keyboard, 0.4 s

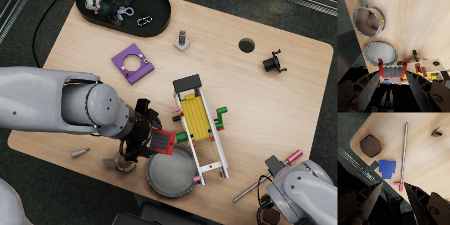R 284 856 81, 22 96 17, -56 -2 83, 48. L -21 815 174, 49 87 -10, 19 0 98, 55. Camera 937, 0 96 29, 100 0 0

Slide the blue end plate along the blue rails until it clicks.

R> d23 f34 s7 k1 e4 L> d19 r4 s6 e9 x41
